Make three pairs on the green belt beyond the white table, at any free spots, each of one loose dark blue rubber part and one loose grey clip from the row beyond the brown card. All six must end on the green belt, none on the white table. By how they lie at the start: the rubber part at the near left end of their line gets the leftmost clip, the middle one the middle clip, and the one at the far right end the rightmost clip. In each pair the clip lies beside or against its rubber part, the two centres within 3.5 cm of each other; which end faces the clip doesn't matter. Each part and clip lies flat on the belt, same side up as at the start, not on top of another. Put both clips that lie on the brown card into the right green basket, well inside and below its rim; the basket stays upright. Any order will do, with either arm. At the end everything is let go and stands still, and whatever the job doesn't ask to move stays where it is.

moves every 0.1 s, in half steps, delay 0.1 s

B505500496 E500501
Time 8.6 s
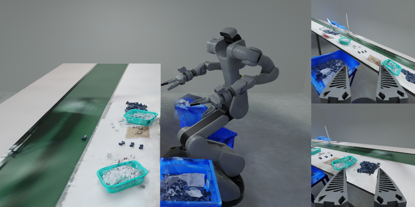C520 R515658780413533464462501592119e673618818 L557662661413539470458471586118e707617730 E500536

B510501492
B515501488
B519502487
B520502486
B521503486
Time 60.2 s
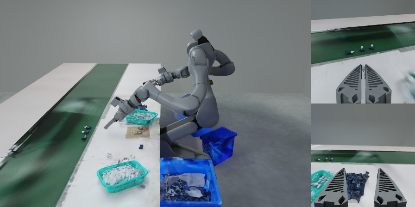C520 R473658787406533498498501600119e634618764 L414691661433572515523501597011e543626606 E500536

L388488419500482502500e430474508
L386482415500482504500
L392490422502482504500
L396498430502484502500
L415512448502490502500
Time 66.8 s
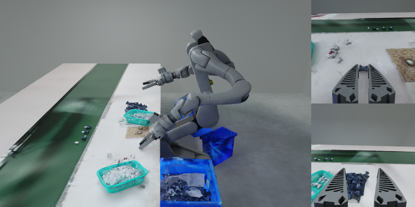C520 R473658787406533498498501600119e634618764 L474699617430572503505501600037e614605611 E500536

L500500500500500500494
L500502500500500500494
L502502500500500500494
L500500500500500500494
L500500500500500500495
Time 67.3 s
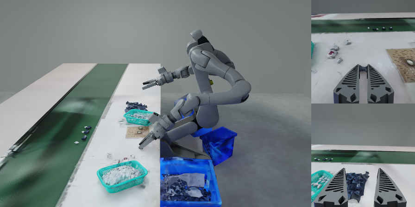C520 R473658787406533498498501600119e634618764 L473699617430572503505501600029e613605611 E500536

L498478500500500500495
L496456502500500500507
L460452511
L424458518
L386466521500506502500
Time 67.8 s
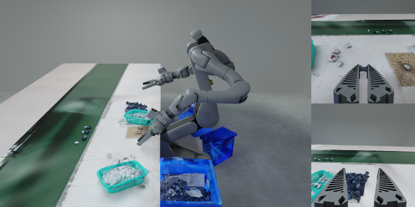C520 R473658787406533498498501600119e634618764 L469693618431572503504500600029e609606609 E500536

L374482519498508502500
L370486515498506502500
L370484515498506504500e373530473
L374482513498506504500e380522481
L378478511498504504500
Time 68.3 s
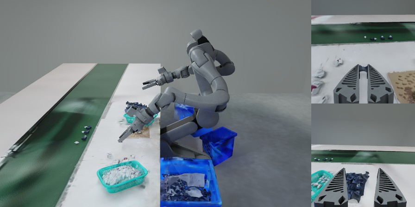C520 R473658787406533498498501600119e634618764 L441692624432573507510500600029e581615600 E500536

L384476507498504504500
L390476506
L396476506498502504500
L398474506498504506500
L400476504500504506500
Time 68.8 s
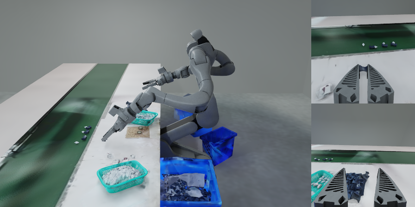C520 R473658787406533498498501600119e634618764 L417693629432573509514500599029e555616599 E500536

L400480506
L394488506
L392496512500502504500
L402506512
L412514510
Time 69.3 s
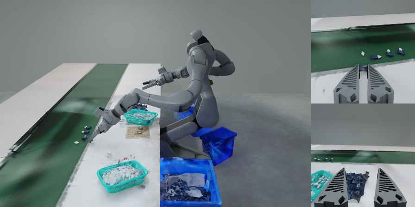C520 R473658787406533498498501600119e634618764 L397696631433573510516501599029e535616603 E500536

L434514510
L450504509
L466498507
L474496507
L486496504502500502514
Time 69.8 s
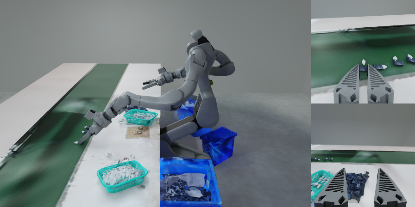C520 R473658787406533498498501600119e634618764 L382700632431572510516501599029e523617609 E500536

L494498504502500502514
L498500502500500500509
hold
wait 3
L512486498
L524470497
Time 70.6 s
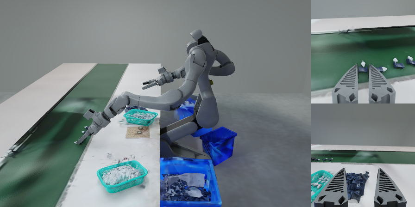C520 R473658787406533498498501600119e634618764 L381699633431572511516501599041e522617610 E500536

L544450495500500500505
L560436493500502500505
L566436490498502498508
L568442490498502496507
L554458495498502498507
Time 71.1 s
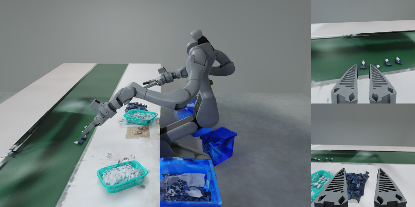C520 R473658787406533498498501600119e634618764 L392682631430571511516500599048e532614603 E500536

L540474495498500498505
L524490499
L510500502e504488494
L504502502e502488494
hold
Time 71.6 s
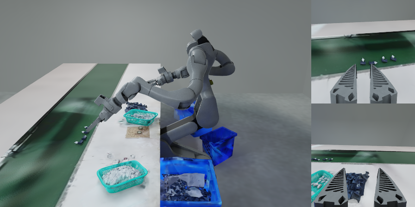C520 R473658787406533498498501600119e634618764 L398677631431572511516500599052e538612600 E500536

hold
hold
hold
hold
hold
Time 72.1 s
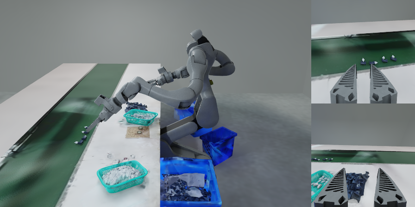C520 R473658787406533498498501600119e634618764 L398677630431572511516501599052e538611600 E500536

hold
hold
hold
hold
hold
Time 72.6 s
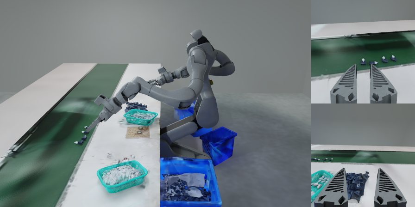C520 R473658787406533498498501600119e634618764 L398677630431572511516501599052e538611600 E500536

hold
hold
hold
hold
hold
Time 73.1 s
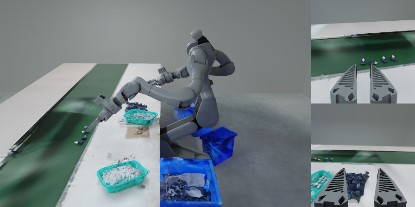C520 R473658787406533498498501600119e634618764 L398677630431572511516501599052e538611600 E500536

done
